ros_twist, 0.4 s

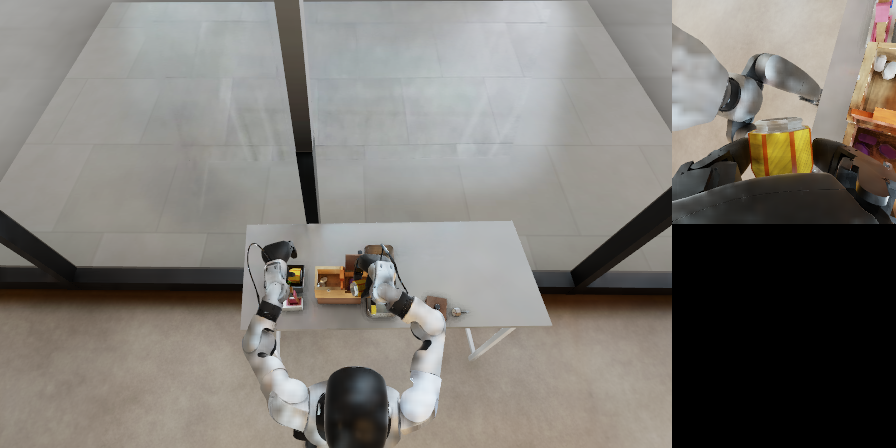R 319 -15 205, -54 32 -78, 84 32 -44, 45, tips -23 71 125, -21 124 117, -53 60 56. L 416 195 143, 5 -27 -96, 100 2 5, 48, tips 4 54 129, 5 110 133, 42 40 59. Camera -97 22 1204, 53 4 -85, 5 -100 -1

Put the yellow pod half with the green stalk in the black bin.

right_twist: {linear: {x: 0.001, y: -0.001, z: 0.000}, angular: {x: 0.00, y: 0.00, z: 0.00}}
right_gripper: {position: 0.000}
right_thumb: {thumb_x: 0.000, thumb_y: 0.000, thumb_z: 0.000}
right_index: {index_x: 0.000, index_y: 0.000, index_z: 0.000}
right_middle: {middle_x: 0.000, middle_y: 0.000, middle_z: 0.000}
left_twist: {linear: {x: -0.155, y: -0.216, z: 0.086}, angular: {x: -0.46, y: -1.32, z: -0.38}}
left_gripper: {position: 0.066}
left_thumb: {thumb_x: 0.002, thumb_y: -0.010, thumb_z: 0.001}
left_index: {index_x: 0.002, index_y: 0.009, index_z: 0.001}
left_middle: {middle_x: 0.000, middle_y: 0.000, middle_z: 0.000}
